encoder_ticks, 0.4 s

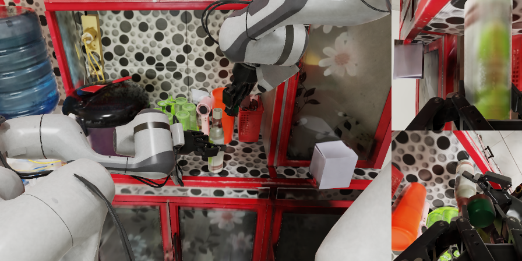R joints 42 -12 -23 -138 7 143 -40, 494 -51 270, 20 25 -95, -79 61 -1, 35. L joints 66 93 -79 -139 -43 197 138, 546 -16 107, 44 -84 -32, 88 48 -3, 52. Camera -317 -4 709, 84 6 -54, 6 -100 -2
2525,1908,1791,478,2130,3672,1598,35,2801,3101,1146,464,1557,4292,3615,52

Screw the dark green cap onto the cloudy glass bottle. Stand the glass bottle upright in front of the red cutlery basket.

2559,2025,1767,649,2232,3563,1395,0,2823,3148,1158,453,1612,4308,3617,12
